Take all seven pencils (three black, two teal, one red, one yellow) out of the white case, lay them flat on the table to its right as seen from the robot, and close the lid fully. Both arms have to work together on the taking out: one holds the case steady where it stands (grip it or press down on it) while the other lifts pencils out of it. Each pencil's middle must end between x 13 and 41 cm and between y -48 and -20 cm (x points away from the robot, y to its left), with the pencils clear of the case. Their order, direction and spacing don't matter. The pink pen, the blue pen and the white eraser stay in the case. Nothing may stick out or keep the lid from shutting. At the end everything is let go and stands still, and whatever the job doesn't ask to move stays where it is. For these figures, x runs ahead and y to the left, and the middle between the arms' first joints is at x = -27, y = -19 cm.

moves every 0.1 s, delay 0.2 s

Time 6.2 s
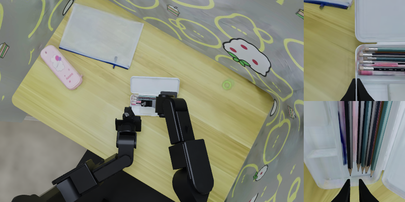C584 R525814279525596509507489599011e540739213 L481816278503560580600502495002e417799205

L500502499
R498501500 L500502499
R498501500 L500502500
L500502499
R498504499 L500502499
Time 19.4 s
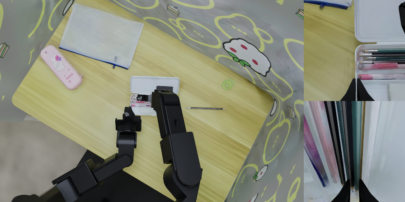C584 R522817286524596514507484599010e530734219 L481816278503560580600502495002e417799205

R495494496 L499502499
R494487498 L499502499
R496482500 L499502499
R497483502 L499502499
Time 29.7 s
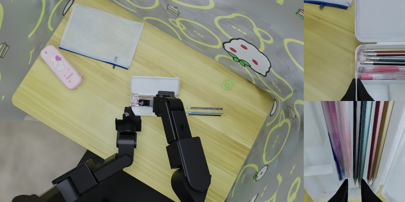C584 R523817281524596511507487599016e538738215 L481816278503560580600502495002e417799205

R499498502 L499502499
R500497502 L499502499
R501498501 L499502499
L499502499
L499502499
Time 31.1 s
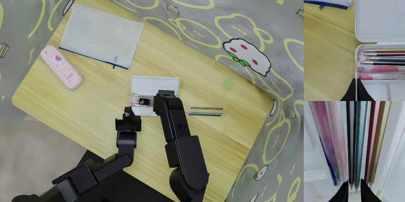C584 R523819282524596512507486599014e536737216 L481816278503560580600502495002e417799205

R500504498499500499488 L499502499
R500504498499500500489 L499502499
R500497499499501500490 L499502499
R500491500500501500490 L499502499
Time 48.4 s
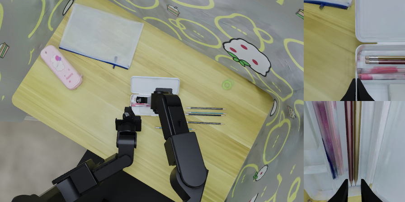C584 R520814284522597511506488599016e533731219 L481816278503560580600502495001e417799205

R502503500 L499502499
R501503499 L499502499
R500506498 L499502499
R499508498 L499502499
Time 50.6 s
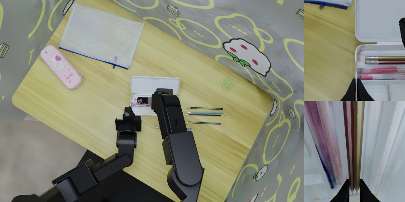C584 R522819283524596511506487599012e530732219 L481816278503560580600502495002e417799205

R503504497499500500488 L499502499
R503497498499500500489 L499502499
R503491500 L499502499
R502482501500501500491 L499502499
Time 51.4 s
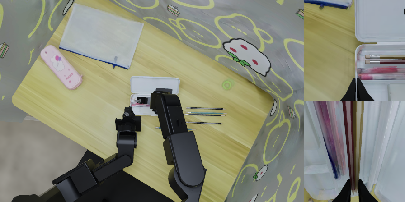C584 R521814283526596509507489599010e532731219 L481816278503560580600502495002e417799205

R503493502 L499502499
R503494502 L499502499
R504494502 L499502499
R503494502 L499502499
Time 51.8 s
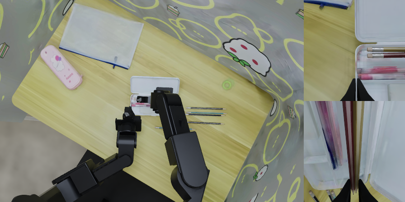C584 R521812283526596510507488599010e534730219 L481816278503560580600502495002e417799205

R504494502 L499502499
R504495502 L499502499
R502497501 L499502499
L499502499
L499502499
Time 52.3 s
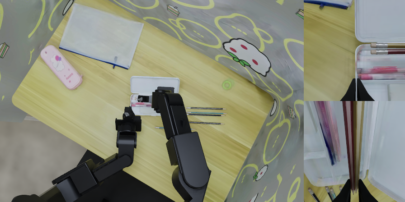C584 R523810284525596510507488599010e535729218 L481816278503560580600502495002e417799205

L499502499
L499502499
R506500491498500501491 L499502499
R512500483495500503491 L499502499
R525501466491500503490 L499502499
R532502452488501501490 L499502499
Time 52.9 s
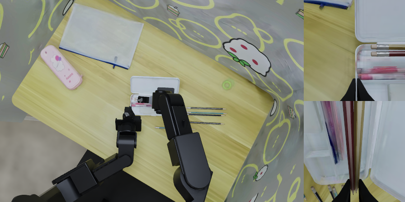C584 R523810281524597508507490599010e538729217 L481816278503560580600502495002e417799205

R533507446488501501490 L499502499499500500514
R529515443487500500490 L499502499499500500508e497499508
R521519450487498500490 L499502499499500500506e496498509
R518520458489498499490 L501501500
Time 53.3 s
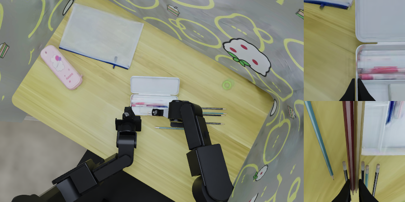C584 R537809263522597492510506599010e553731208 L480816278502560580600501496006e417799206

R512518472492499499490e505495498 L500498502
R507517481494498500490e499493503 L500494504
R508509493497498497490 L500485508
R503506502 L500477512500500500500
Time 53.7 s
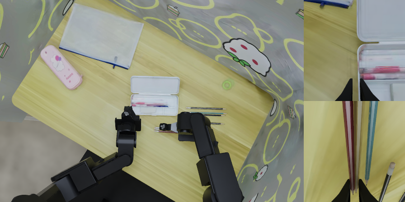C584 R542816248520596479509520598010e559733203 L480816278503562579600501496009e416798209

R502505502500500498514 L501464527493499499508
R500503501500500499508 L503450542487499497508
R497502501500500500505 L503448556491497495505
R498502501e495495506 L502459556493497495500
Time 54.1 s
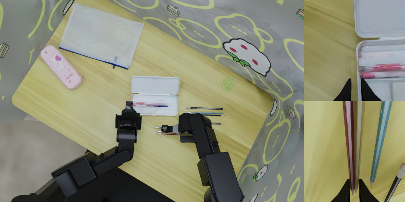C584 R544817248522595478508520598015e559732203 L481815280501575566600505493014e417796216

R498503500e495494506 L500485534494498497500
R501500501499498497500 L496495524499498500500e509496506
R497500502 L498498511e507501497
R496501502 L500494505501497497500
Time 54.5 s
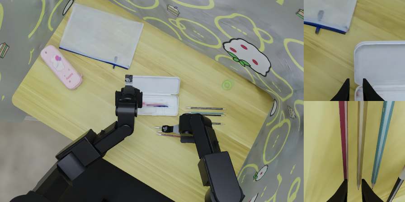C584 R545818247522595478509521597018e558730204 L482804297502582557600502494016e422790232

L505492501502499497500
R502501499 L505491501502500497500
L503491502502499498500
L503491502502499498500
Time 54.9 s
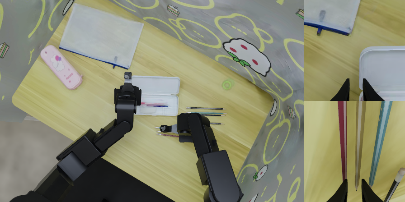C584 R543818248522595478507521598018e557730205 L481805298501583555600502495016e423790231

L504492501502500498500
L502493502
L501493502
L501494501
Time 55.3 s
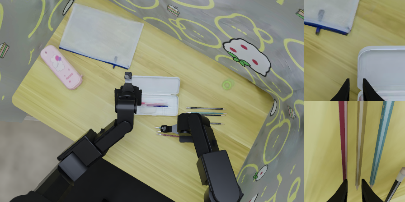C584 R544818248523595478507521598018e557730205 L481805298502583555600501495016e424790230

L501496501
L501497501
L501498501
L501498501
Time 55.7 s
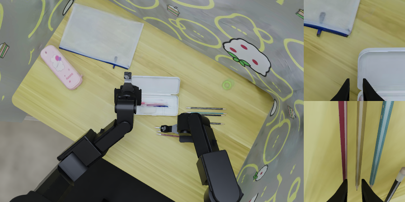C584 R544818248523595478507521598018e557730205 L481804298502583556600501495016e424790230

hold
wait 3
R500495500 L501503509
R500490500 L503507518
R503478502501500500511 L502509515499500500495
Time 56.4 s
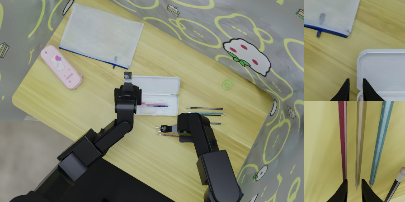C584 R544817248522595478508521597018e557729205 L482803299503582557600500495016e424790231

R503470502501500500511 L498513507497500502495
R509467504501499499524 L498513500497500502495
R510468505500499499518e501466505 L497511500
R507474505500499499525e497469506 L497508500
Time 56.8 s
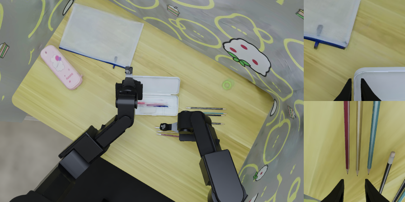C584 R543808250521595478509521597031e559723205 L483803304504581558600499495011e425789233

R510476506500498497517 L498508500
R500486503500499500509 L498508500498500501495e502503495
R500494501 L498508499498500501495e503503494
R500498499e497493502 L498507498
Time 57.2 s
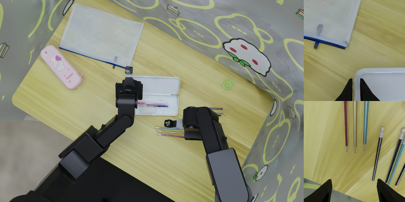C584 R546797252522595479509520598058e559713207 L483804304503581558600500495007e425789233

Re497494502 L499506498
R502499500 L499505498
R499501499 L499505498
R499501498 L499504498
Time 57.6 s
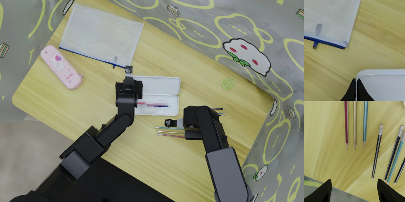C584 R547796253522595478509520598058e558710208 L483804305504582557600499495001e426789232

R499502498 L499504498
R499501498 L499504498
L499503498
L499503498
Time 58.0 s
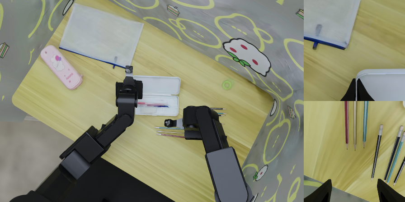C584 R547796252522595478508520598058e558710208 L483804305503582558600500495001e426789232

L499503498
L499503498
L499503498
L499502499
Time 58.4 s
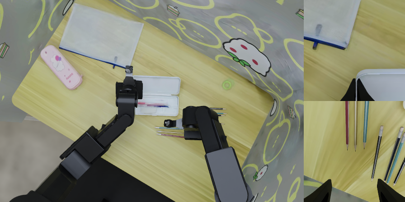C584 R546796252522595478508520598058e558710208 L483804305503582558600500495001e426789232

hold
hold
hold
L500496496509500499500
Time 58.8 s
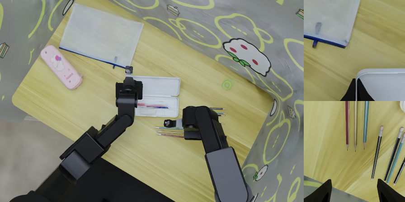C584 R546796252522595478508520598058e558710208 L483805304503582557600500495002e426790231

L499493492518500499500
L500490480528501498500
L505485475536502497500
L506489468539503497500
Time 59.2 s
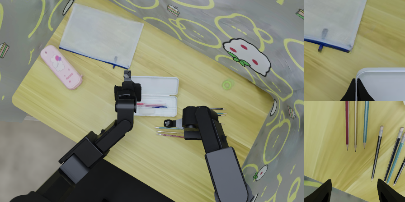C584 R546796252522595478508520598058e558710208 L481804304502569572600501496002e424792225

L506491467540503497500
L505498470537502497500
L505502475536501498500
L505506484525501500500
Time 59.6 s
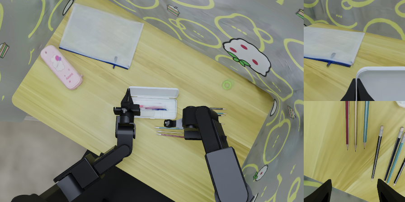C584 R546796252522595478508520598058e558710208 L480799293505515599600500495001e418798207

L503508491515500500500e502500500
L500507498507500500511e499499507
L502507501502501502511
L501504494496503501521
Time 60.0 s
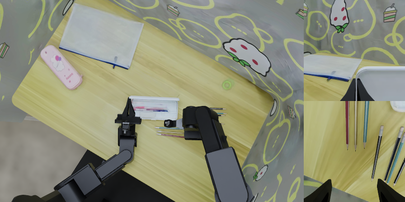C584 R546796252522595478508520598058e558710208 L481799286505479598600499495003e418799200

L500501486490506500515
L499505478489512501508e464499500
L498508478489516501500e456497503
L497509483490517502500
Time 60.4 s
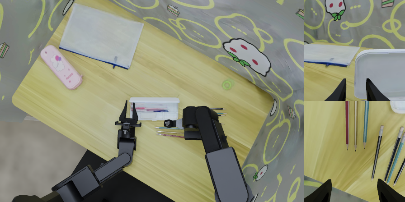C584 R546796252522595478508520598058e558710208 L482805282510492599599500490025e415799199

L500500500500500500500
L500500500500500500500
L521509504490505498500
L513497504497505499500
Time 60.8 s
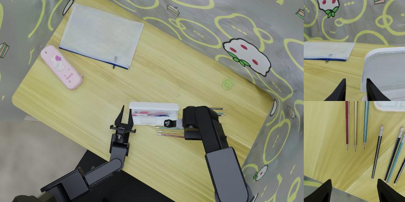C584 R546796252522595478508520598058e558710208 L480806279517496598599500483025e407799198

L499495505
L499495505
L499494505
L499494505
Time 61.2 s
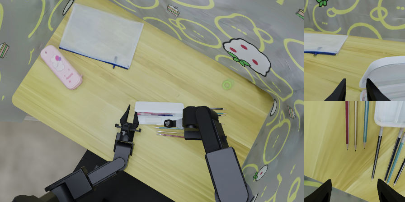C584 R546796252522595478508520598058e558710208 L484807279521503598598497479025e410799198

L499495505
L500493503499501503500
L499491501496501505500
L501489494495503504500
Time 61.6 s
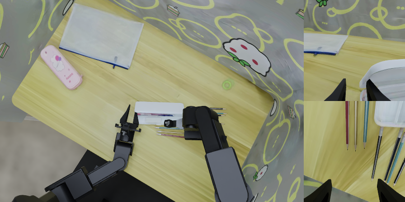C584 R546796252522595478508520598058e558710208 L484808279521504598598497479025e410799199

L504485489495504502500
L504484483496505500500
L505483482497506498500
L503487483499507498500
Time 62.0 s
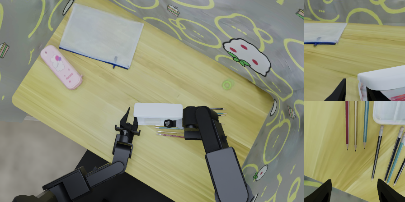C584 R546796252522595478508520598058e558710208 L484809275522519596597503477025e407799199

L502489485501508498500
L501494485502508498500
L500496486503508498500
L501498487502509498500
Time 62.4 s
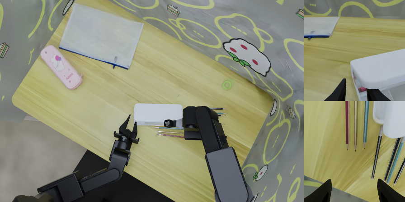C584 R546796252522595478508520598058e558710208 L484810268530523593595502469025e402799197

L501496488502509498500
L500491486502508498500
L500490481502508498500
L498482480498508499506
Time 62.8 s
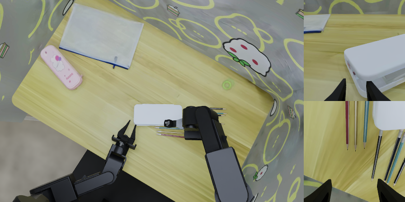C584 R546796252522595478508520598058e558710208 L484813262539523589591502459025e396797195

L494475482494507501506
L490455493495504501522
L486446499493502502519
L490450504496502499510
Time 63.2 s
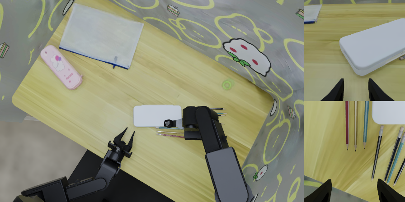C584 R546796252522595478508520598058e558710208 L481812254544535583588503452035e389795195

L494458507500502496500
L497473507502501497500e497498506
L501478508504500497500e500500504
L501483508503499497500
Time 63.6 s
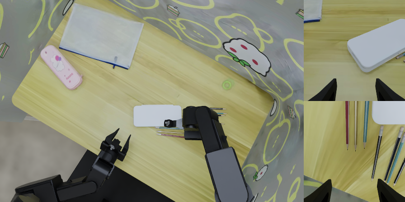C584 R546796252522595478508520598058e558710208 L476803252544545578587501450049e384794197

L503484505503500496500
L503484505503500496500
L503484505503501497500
L502488504502501498500
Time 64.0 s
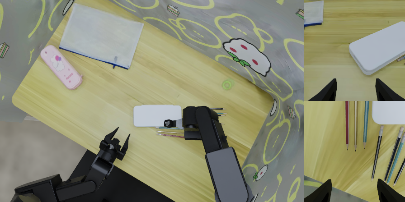C584 R546796252522595478508520598058e558710208 L476801253544545578587502450049e384793198

L502491504
L501494503
L500498502
hold
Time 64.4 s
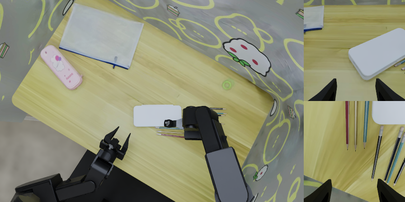C584 R546796252522595478508520598058e558710208 L476798254545542579587500450049e384794198

hold
hold
hold
hold
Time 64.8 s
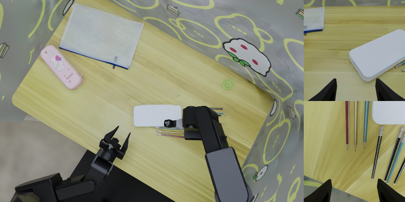C584 R546796252522595478508520598058e558710208 L476798254545542579587501450049e384793199

R493501504501500500500
R485502508503500501500
R469504516508499502520
R453507523511498504520
R442514522511496506533
R444520521511497505524
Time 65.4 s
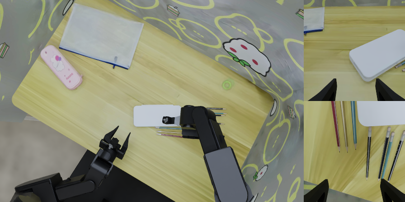C584 R543797257523596486511512599071e557711208 L476798254545542579587501450049e384793199

R456526513507498505513
R468528509505498504500
R482522505502499502500
R490515503
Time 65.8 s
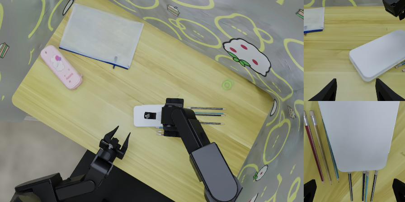C584 R526805265519598501508498600098e552718211 L476798254545542579587501450049e384793199

R496506504
R497502503
R496502501
R496502501
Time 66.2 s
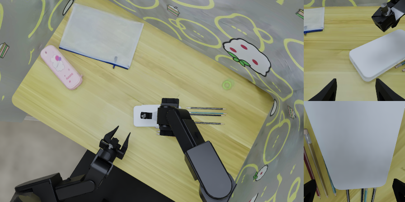C584 R524810266518598502507497600098e550722212 L476798254545542579587501450049e384793199

R496501501
R496501501
R496502501
R497501501
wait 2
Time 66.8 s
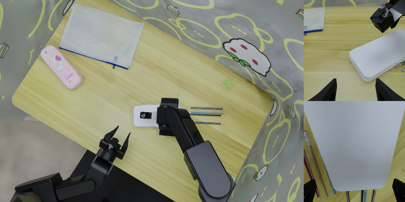C584 R523810266518598502507497600098e549722212 L476798254545542579587501450049e384793199

hold
R500498503501496501500
R501497505501492501500
R501499505500495500500
R500501506
R501505504
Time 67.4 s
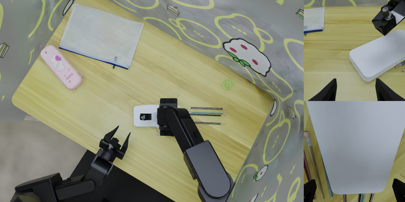C584 R523811266516599503501497600098e549722213 L476798254545542579587501450049e384793199

R503508502
R502507499
R501507498
R501507499
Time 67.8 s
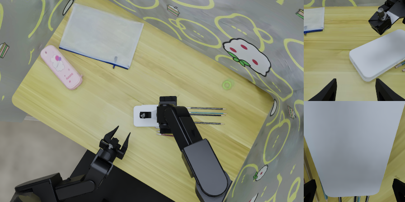C584 R522812268516599504501496600098e547723214 L476798254545542579587501450049e384793199

R502508499
R501509498
R502509498
R501507499
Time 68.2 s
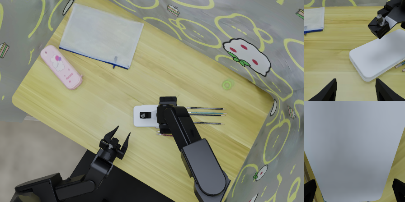C584 R522814268516599504501496600098e546724214 L476798254545542579587501450049e384793199

R502504499500500499495
R502502499500500499495e501505498
R501502498500500499495
R499502498500501501495
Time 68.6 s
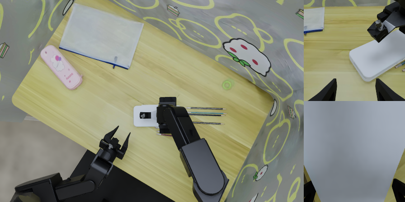C584 R523816268517599504500496600096e546726214 L476798254545542579587501450049e384793199

R502501499499500500495
R502499500500500499495
R503499501500501499495
R501499500500500500495
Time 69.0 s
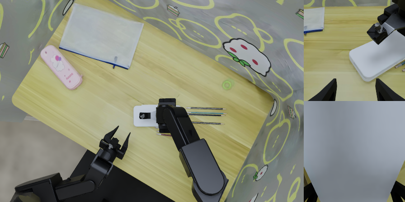C584 R522817268516599504500496600089e546727214 L476798254545542579587501450049e384793199

R500499500500500500495
R500499500500500500495
R499499502500500500508
R497499505
